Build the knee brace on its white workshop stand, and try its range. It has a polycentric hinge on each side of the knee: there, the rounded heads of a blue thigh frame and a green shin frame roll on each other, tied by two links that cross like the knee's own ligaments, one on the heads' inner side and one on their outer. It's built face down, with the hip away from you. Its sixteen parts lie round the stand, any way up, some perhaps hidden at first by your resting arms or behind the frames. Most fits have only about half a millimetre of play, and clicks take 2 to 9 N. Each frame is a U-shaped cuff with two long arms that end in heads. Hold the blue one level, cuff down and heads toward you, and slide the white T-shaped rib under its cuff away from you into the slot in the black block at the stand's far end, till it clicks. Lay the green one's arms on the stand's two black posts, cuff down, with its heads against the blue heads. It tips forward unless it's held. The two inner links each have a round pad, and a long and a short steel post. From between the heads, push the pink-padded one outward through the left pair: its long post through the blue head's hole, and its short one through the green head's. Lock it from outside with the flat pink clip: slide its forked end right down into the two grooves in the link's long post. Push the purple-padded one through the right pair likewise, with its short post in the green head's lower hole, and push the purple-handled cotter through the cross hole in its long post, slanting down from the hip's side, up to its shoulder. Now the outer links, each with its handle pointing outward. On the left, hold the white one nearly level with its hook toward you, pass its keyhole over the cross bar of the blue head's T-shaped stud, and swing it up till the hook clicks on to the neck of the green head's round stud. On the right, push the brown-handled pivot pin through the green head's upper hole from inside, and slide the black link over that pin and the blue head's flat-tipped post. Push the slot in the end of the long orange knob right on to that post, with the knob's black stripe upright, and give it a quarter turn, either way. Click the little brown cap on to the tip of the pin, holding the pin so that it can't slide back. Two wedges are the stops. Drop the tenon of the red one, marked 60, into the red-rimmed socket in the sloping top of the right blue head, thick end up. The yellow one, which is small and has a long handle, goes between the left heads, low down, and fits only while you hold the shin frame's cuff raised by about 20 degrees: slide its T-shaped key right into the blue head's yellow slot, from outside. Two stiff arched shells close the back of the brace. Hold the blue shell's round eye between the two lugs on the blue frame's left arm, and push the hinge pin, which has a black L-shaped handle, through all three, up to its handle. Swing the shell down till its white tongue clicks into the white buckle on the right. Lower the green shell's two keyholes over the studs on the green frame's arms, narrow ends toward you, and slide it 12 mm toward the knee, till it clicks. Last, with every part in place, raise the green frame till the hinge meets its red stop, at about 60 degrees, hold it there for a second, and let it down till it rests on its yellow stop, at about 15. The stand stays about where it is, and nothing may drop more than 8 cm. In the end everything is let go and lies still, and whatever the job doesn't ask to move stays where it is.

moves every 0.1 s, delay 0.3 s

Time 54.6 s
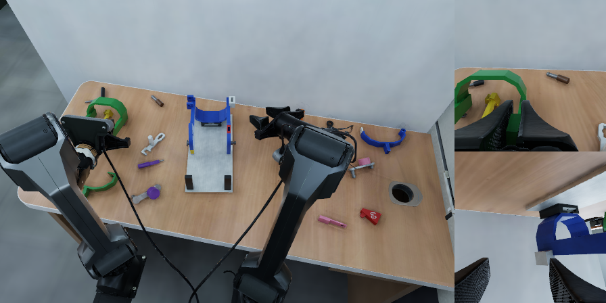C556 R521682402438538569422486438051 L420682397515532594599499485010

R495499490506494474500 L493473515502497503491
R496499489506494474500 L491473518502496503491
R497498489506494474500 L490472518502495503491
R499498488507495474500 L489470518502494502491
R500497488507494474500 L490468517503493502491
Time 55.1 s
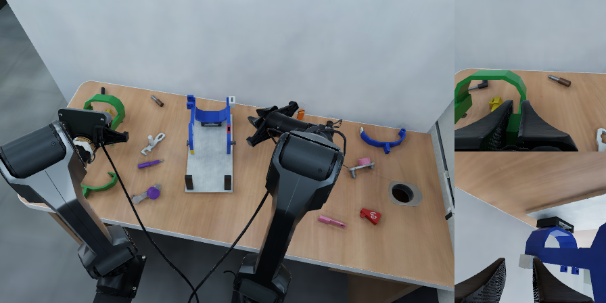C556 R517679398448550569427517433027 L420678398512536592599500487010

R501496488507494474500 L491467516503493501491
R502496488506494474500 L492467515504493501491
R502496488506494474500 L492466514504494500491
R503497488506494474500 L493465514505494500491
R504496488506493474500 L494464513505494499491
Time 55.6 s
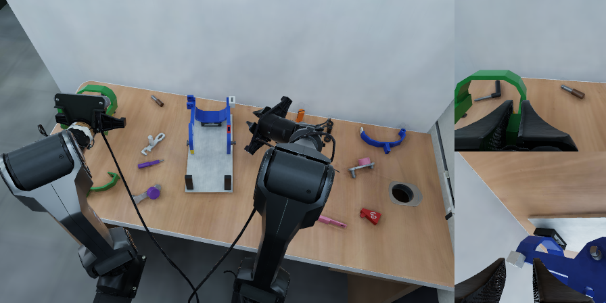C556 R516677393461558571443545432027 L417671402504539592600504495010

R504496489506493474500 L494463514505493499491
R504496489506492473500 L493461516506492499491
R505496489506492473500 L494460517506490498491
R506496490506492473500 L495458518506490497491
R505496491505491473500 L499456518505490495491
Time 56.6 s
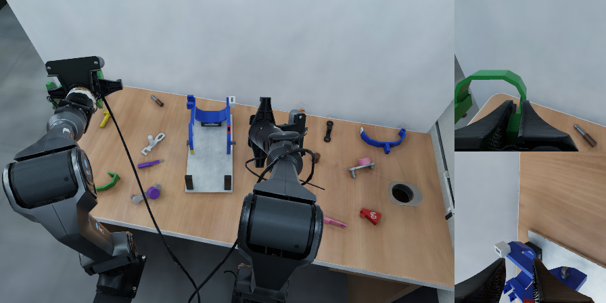C556 R516672384484563576497577436027 L414654412485540591598497518010

R505495496503494480500 L531460505501497485491
R505495497503494481500 L533462502501499485491
R504495497504494481500 L536464499501501485491
R504494497504494482500 L538465498500503486491
R504494497504494481500 L540465496500505486491
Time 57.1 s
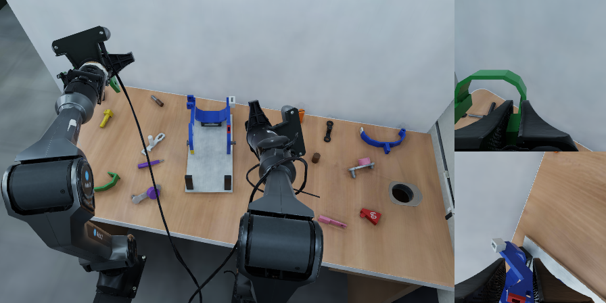C556 R517670381493562578525577441027 L425643414486547587594479527010

R505493497504494482500 L541466494500506487491
R505493498504494481500 L542466492500507487491
R504492498504493481500 L542466490500508488491
R503492499504493481500 L541466488500508488491
R503492499504493481500 L542466487500509488491
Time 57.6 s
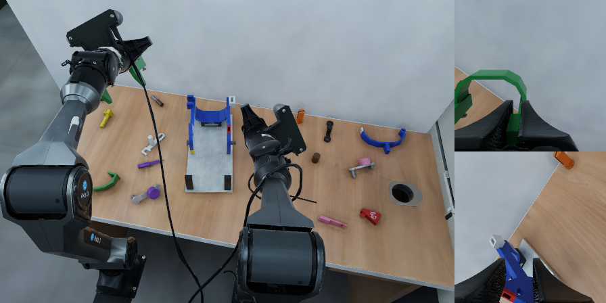C556 R517668379499559580544572447027 L440637412500555583589462525010

R503494500503495485500 L528471492502506492491
R504493500503496485500 L528474490502507492491
R503492500503495483500 L532476487501508491491
R503491499504495482500 L538476484500510490491
R503491499504495482500 L541480481500511489491
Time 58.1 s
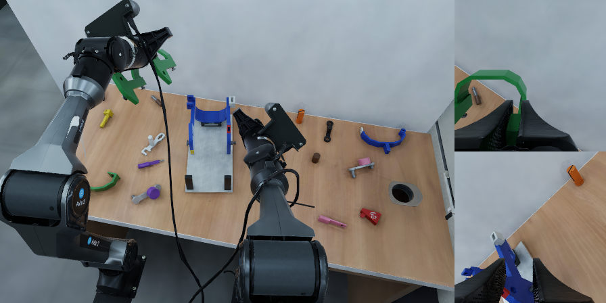C556 R517667378502556583562564455027 L456631407517560578585451519010

R503490499504495482500 L540484480500511489491
R502490499504495482500 L539488479500511488491
R502490500504494482500 L539491477499511488491
R502490500504494482500 L539492476499511488491
R501490500504494482500 L538491476499510488491
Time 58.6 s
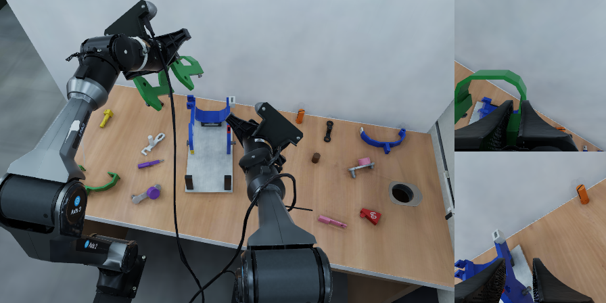C556 R517664377506552585577552463027 L471630400535561571580441511010

R500489500505494481500 L536490474499510488491
R500489500505494480500 L536489473498510487491
R500488500505494481500 L534488473498510488491
R499486500506493478500 L523487482500507491491
R498484500506492476500 L511487491502503495491
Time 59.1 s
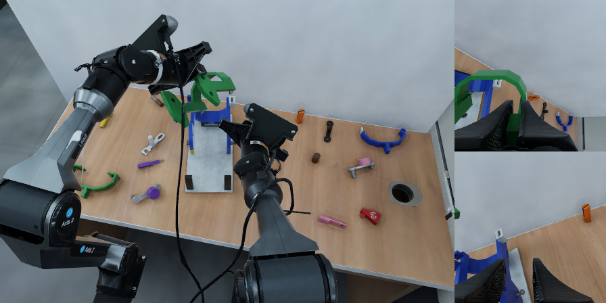C556 R516661376508547588589536472027 L486632389554559560572430504010

R497483500507492474500 L503487498503500497491
R496482500508492474500 L501487501503499498491
R495481500508492474500 L501487501503499498491
R495480500509492474500 L500487501503499498491
R494479499509492474500 L500487502503499498491
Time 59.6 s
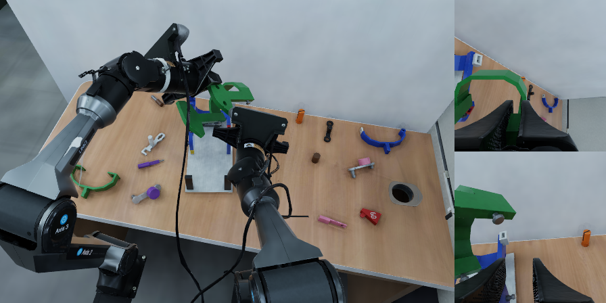C556 R514657376509540591598513484027 L493632383563557553566425501010

R493479499510492474500 L500489502503499498491
R492478498510492474500 L500493502
R491477498511493474500 L500497502
R490476497511493474500 L500498502
R490475497512494474500 L500499502
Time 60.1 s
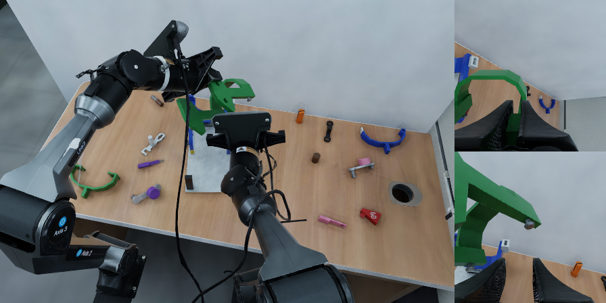C556 R510651375508527596598480498027 L494629383564555554566424500010

R490475496512494475500
R489474495513494475500
R489475494513494476500
R489477494512495479500
R491479495511497482500
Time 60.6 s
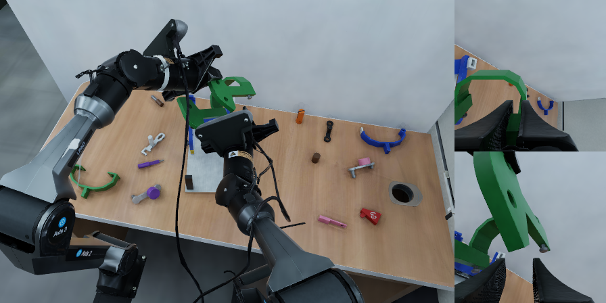C556 R506645373504515599588453503027 L494629384564554555565424500010

R493481496510498486500
R493482497509498488500
R492480497509497490500
R490479496510497490500 L500502499
R489477496511496489500 L501502499
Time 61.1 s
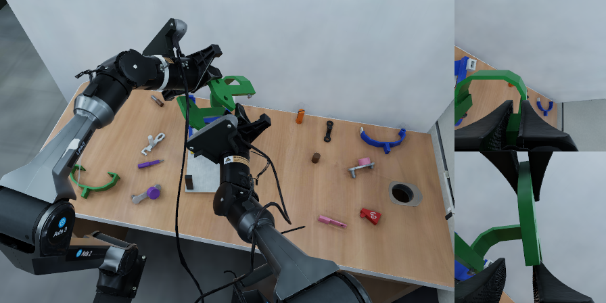C556 R503641371501505600574433503027 L494628384564553556565424499010

R489476496511496490500 L501503499
R489477498509496492500 L502503499
R490478499508497494500 L502503499
R490478499508497495500 L502503499
R490478499508497496500 L501504499
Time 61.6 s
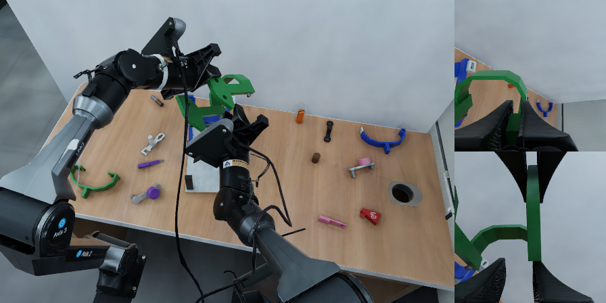C556 R503640370500502600568427501027 L493627384564553556565424499010

R490478499508497497500 L501503499
R491480500507497498500 L501504498
R492483500506497498500 L502505498
R493484500506498498500 L502505498
R494485500505498499500 L502505497
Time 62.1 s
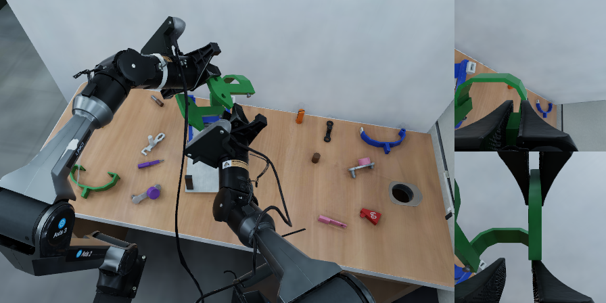C556 R502639370499500600566425501027 L493627384563552557564424499010

R497489501504499500500 L502506496497502501491
R498491501503499500500 L503507496497502501491
R499493501 L503508495497502501491
R501495501 L504509494497503501491
R502497501 L504510494496503501491
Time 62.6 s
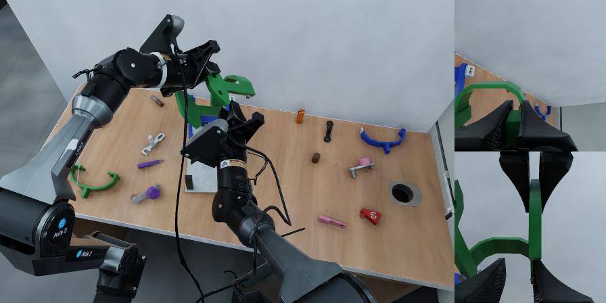C556 R500636370497497600565424500027 L493626385563551559564423498010

R502498501 L504510493496503502491
R502499500 L503510493496503502491
L503510494497503502491
L503510494497503502491
L503510494497503503491
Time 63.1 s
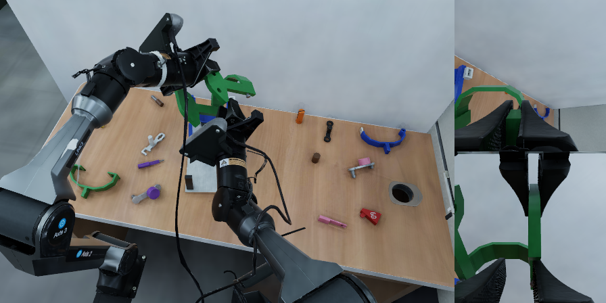C556 R500635370496495600565424499027 L493625386563550559563422498010

L503511493497503503491
L503511493497503503491
L503510494497503503491
L502510495497503503491
L502509495498503502491
L502509495498503502491
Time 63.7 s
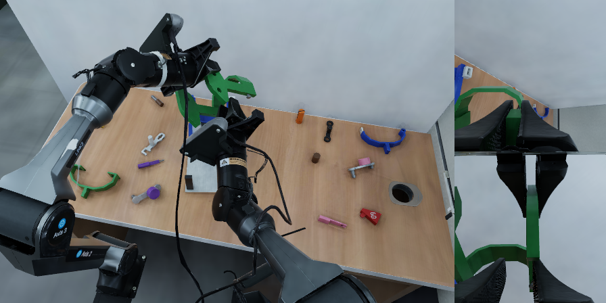C556 R500635370496495600565424498026 L493625386563550559563422499010

R502502499 L501507497498502502491
R505503497 L499505498498501501491
R505503498 L499505498
R505502498 L499502500499500500491
R506501499 L498500502500499500491
R507500499499502500500 L497500502
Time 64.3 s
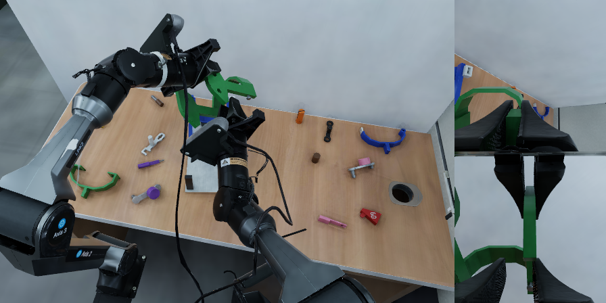C556 R500634370496494600565424498026 L493625385564550558563422499010

R508498500 L497501502
R508498500 L497501502
R507499500 L497501502
R507499500 L497501502
R507499500 L497501502
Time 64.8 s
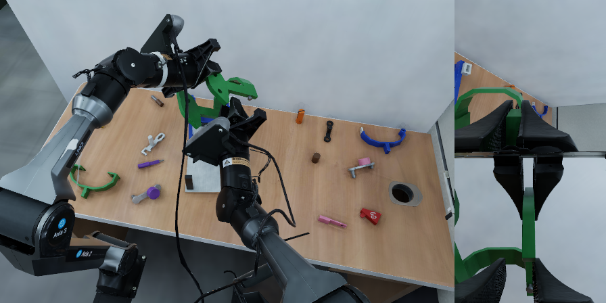C556 R501634369495495600564423499026 L493625385564550558562421500010

R507513500496502502500 L495494505503498500491
R507514500496502502500 L495493505503498500491
R506514500496502502500 L495494505503498500491
R506513500496502502500 L496494504503498500491
R506512500496502501500 L497494504503498500491
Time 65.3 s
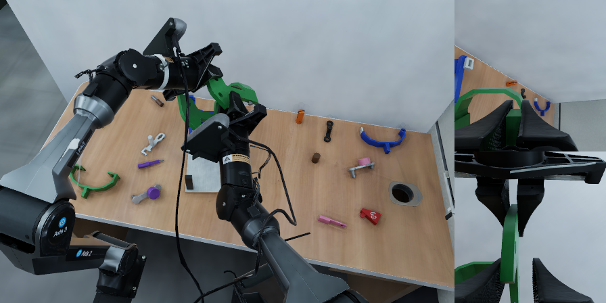C556 R500629369494491599563423497026 L494628384564553555563422500010

R505510500497502501500 L498494504
R503507500 L498494503
R501504500 L499494502
R500502501 L500495501
R499501501 L500495500
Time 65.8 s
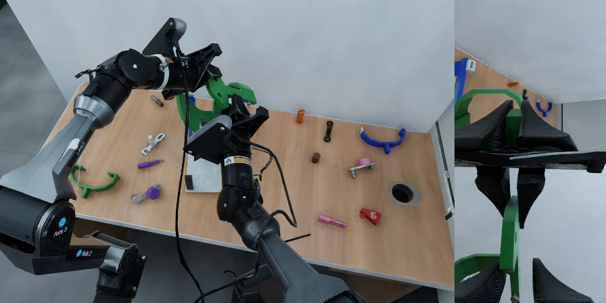C556 R502632369496493600565424497026 L493628384563553556564423500010

R498501500 L500496500
R497501500 L501497499
R497501500 L501498499
R498501500
hold
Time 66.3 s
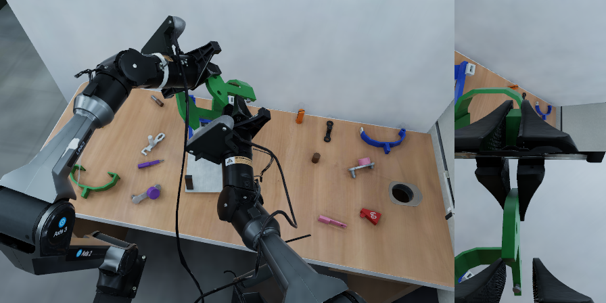C556 R503632369497494600565424497026 L493627385563552558564423499010

R496503501
R494505502499501500500
R494503505497503500500
R496501508495505500500
R497497511494506500500
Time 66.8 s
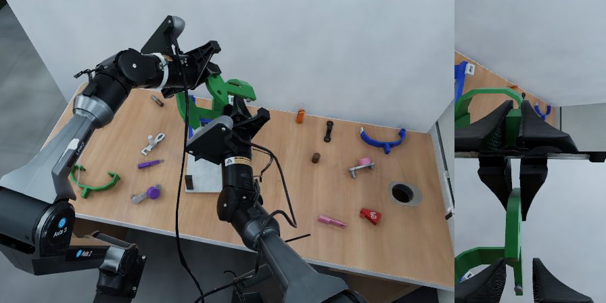C556 R502632369497494600565424497026 L493627385563552558564423500010

R497494512494506500500
R497494512494506500500
R496495512494506500500
R497496509496504500500
R497496508497504501500
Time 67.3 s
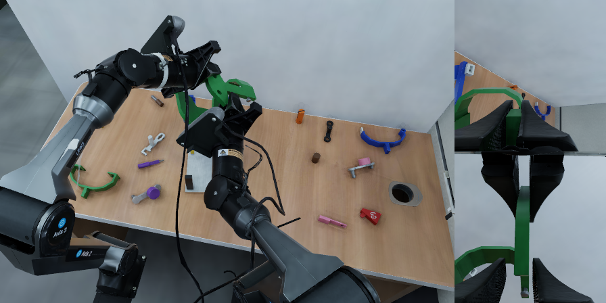C556 R500633372503501600564423499026 L493626385563552558564423500010

R497496508497503501500
R497495508497503501500
R496495508496503500500
R496495508496503500500
R496496508496503500500
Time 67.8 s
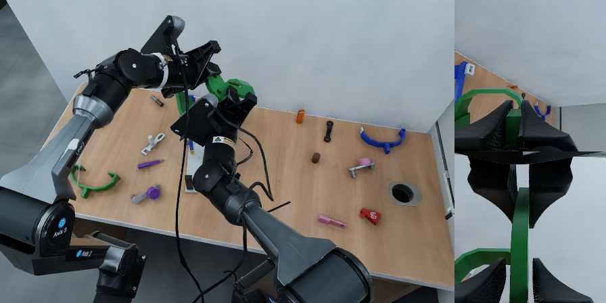C556 R500632376510507599564423499026 L493626385563552558564423500010

R497497505498502501500
R497497503
R497497502
R497497502
R497497501
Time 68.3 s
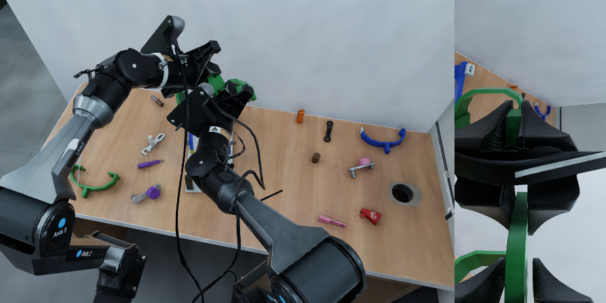C556 R499632378514512598563423500026 L493626385563552558564423500010

R497496501
R497497501
R498499501
hold
hold
hold
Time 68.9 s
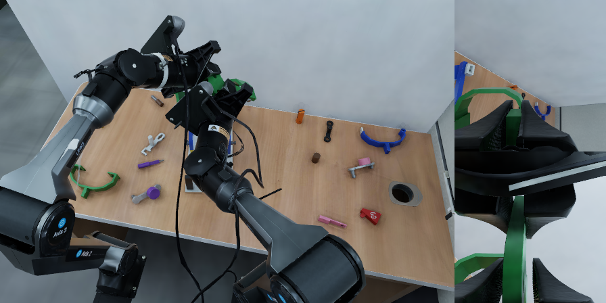C556 R499631379514512598564423500026 L493626385563552558564423500010

hold
R500500500500500500473
R500500500500500500473
R499500500500500500487
R499501500500500500490
R499500500500500500490
R499500500500500500490
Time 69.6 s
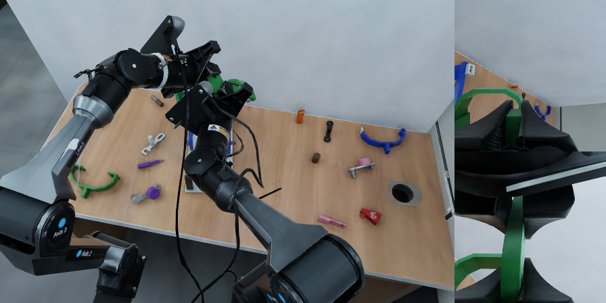C556 R499631379515511598564423499010 L493627385563552558564423500010

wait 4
L500500500500500499514
L500500500500500499511
L500500500500500500508
L500502499
L499502499
L499502500
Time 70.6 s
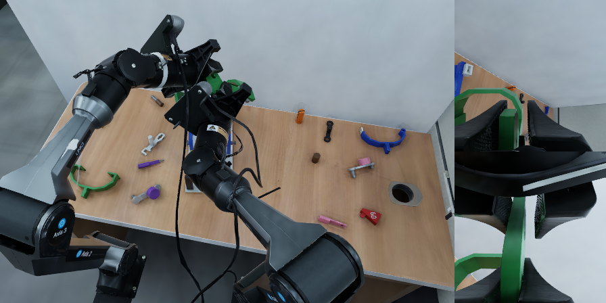C556 R498631379515512598564423500010 L493626385564551558562422500020

L499502500
L499502500
L499502500
L500502499
L500502499
L500502499
L500502499
L500502499
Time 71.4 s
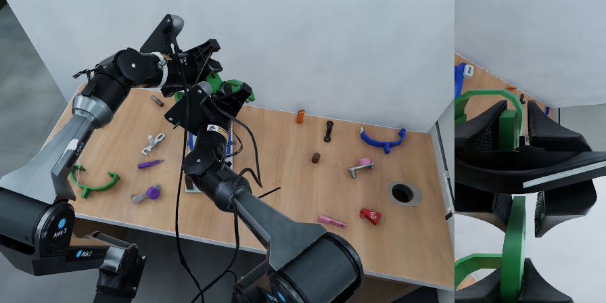C556 R498631379514512598564423500010 L493626385563551559563422499020

L500502499
L500502499
L500502499
L500502499
L500502499
R502502485 L500502499499501500506
R504504470 L501502499499501500507
R507506460 L501501499
R524502467501507503490 L499499500504503504500
R538498477501513506490 L498497499508505508500
R540495486502514507490 L497496499509506509500
R543494487502516508490 L496495499511507511500
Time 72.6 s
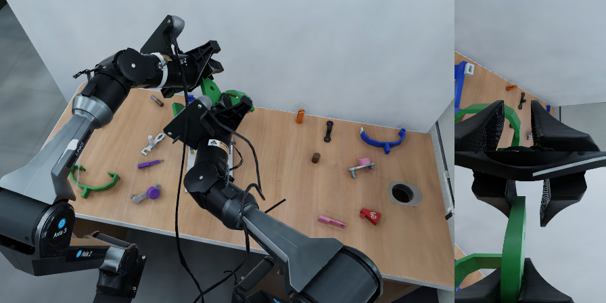C556 R498632370512512598564423501010 L493626385563551558564423499026

R546495486502517508490 L495494499512508512500
R541496487502516507490 L495494499511507511500
R537496489504514510490 L495494498513508512500
R534497490506512513490 L494493499514509514500
R526497495508508518490 L493493499516510517500
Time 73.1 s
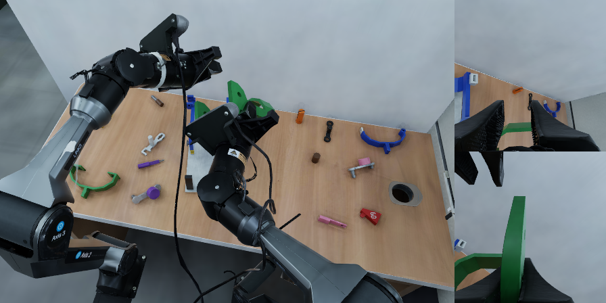C556 R512630364528512595571431488010 L492625384562552559572432484026

R517498500510504521490 L492493499516510518500
R509499503511500522490 L492493498516510518500
R504499505512498522490 L492493498516510517500
R504498504512498522490 L492494498516510517500
R505498504511498522490 L492495498516510518500
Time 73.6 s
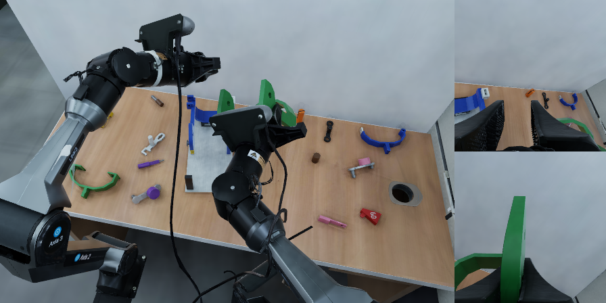C556 R524629362539512591581449472010 L490623383560552560579452462026

R506499502510498523490 L492496498516510518500
R506501502510498523490 L491497498516510518500
R501504503508496523490 L492498498515510518500
R496507504506494523490 L492501499515510519500
R491512506503492523490 L491503499514509519500
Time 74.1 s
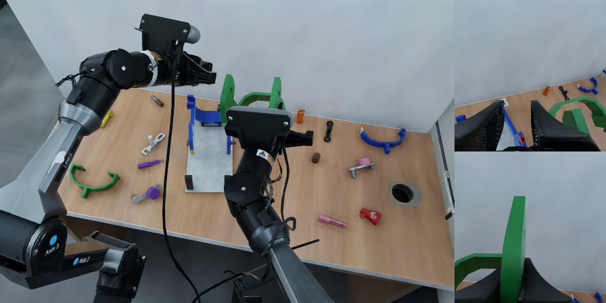C556 R526630363533510594594485469010 L487620382557552564579485441026

R487517506501491523490 L491504499514510519500
R486521505499492523490 L492505499514510518500
R487524504496492523490 L492505499514510518500
R488526504493494523490 L492506500515509518500
R488528505491495522490 L491505501515509518500
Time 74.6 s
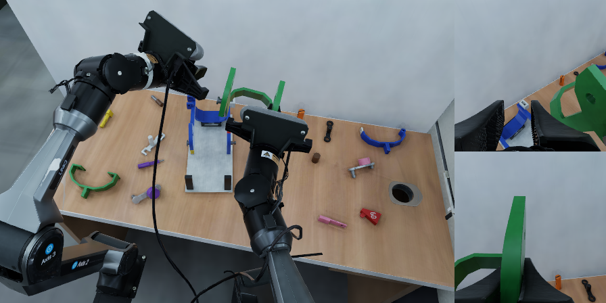C556 R523634365522514597596514477010 L485621381554553566571513431026

R487528507490495522490 L491505502515509518500
R487526508489497523490 L492506501515509519500
R486524509489497523490 L492507501515509519500
R486519509489497522490 L492508501515509519500
R487516508489499524490 L492508501514509518500
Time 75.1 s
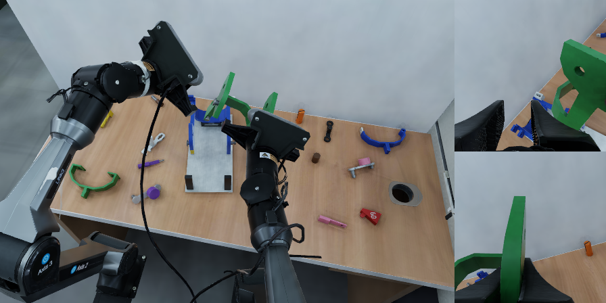C556 R517644367507528596589541482010 L482623379552553567552543426026

R487515507489499525490 L493507501514509518500
R486514506489500524490 L493507500514510518500
R486514506489499522490 L492508500514510519500
R487512505489500522490 L492508500514510519500
R488511505489500522490 L493508500513509518500
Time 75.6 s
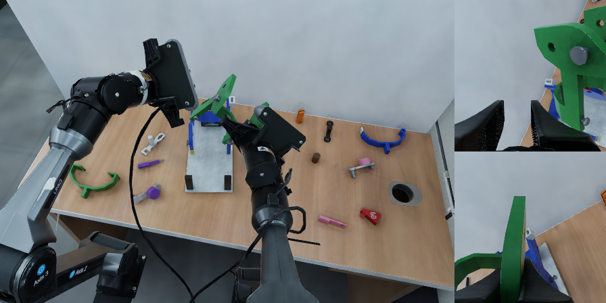C556 R511653369492542590573564477010 L479627378548553570527567430026

R488509504489501524490 L495504502510506512500
R488508504489501524490 L497502503506502506500
R487505504489501524490 L498499503503500502500
R487503505489501525490 L498499503
R487500506490501525490 L498499503
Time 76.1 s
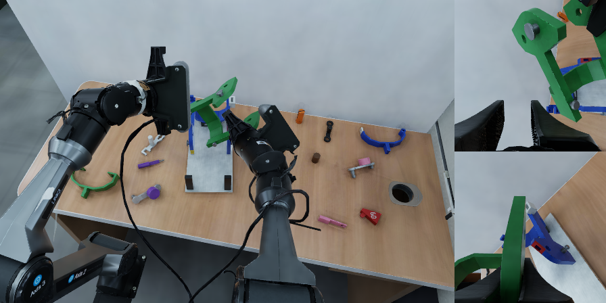C556 R505658371477552582554577466010 L477631377546553571501580440026

R487498507490501525490 L499499503
R490496505494500518490 L499499502
R492495505495500517490
R493494505495501517490
R493494505494501517490
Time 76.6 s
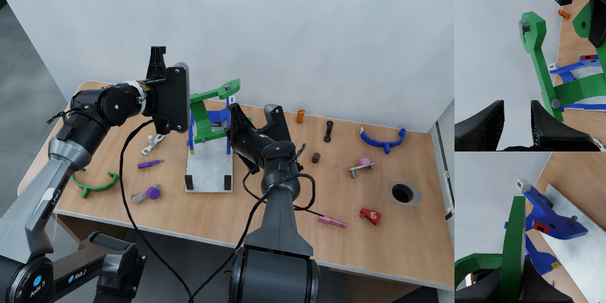C556 R500661372462555574529583453010 L477630377545552572500581442026

R492492505494501518490
R492492506494500518490
R493491505495500517490
R495492504497500513490
R497494503499501508490
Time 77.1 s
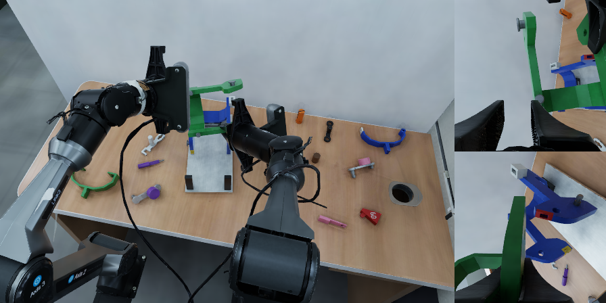C556 R497660373450553569511583445010 L477630377545552573500581442026

R499495503500501505490
R499495503500501504490
R499495503500501503490
R499495502501500503490
R499496502
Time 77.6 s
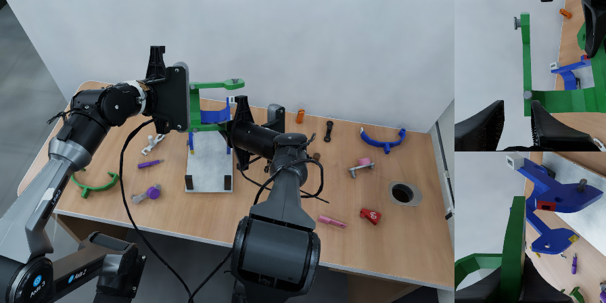C556 R496659374446551567504581442010 L477630377545552573500581442026

R500497501
hold
hold
hold
hold
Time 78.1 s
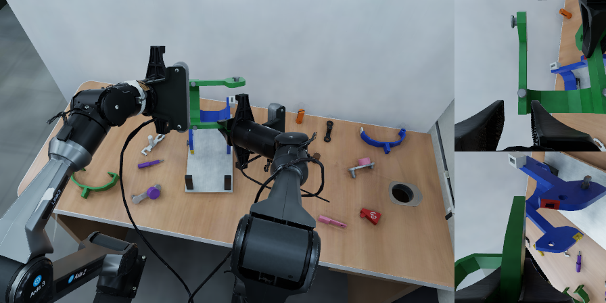C556 R496658374445549568501582442010 L477630377545552573500581442026

L502505504
L503509509
L505511512
L507510512
L507509511500500500500
